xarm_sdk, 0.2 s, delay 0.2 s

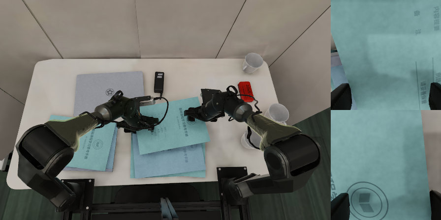R 277 -185 87, 10 19 -98, 2 -98 -19, 67. L 236 43 72, -7 -23 -97, 1 -97 23, 68. Camera -8 1 864, 38 -6 -92, -4 -100 5
right.set_servo_cartesian([277.3, -185.1, 86.5, -169.2, -5.6, -0.2])
right.set_gripper_position(571)
left.set_servo_cartesian([236.4, 42.9, 71.9, 166.8, 3.9, -0.5])
left.set_gripper_position(580)

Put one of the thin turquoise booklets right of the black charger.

right.set_servo_cartesian([288.1, -270.3, 71.6, -169.7, -0.3, 0.3])
right.set_gripper_position(566)
left.set_servo_cartesian([288.7, -60.9, 86.9, 160.5, -1.4, -0.3])
left.set_gripper_position(574)
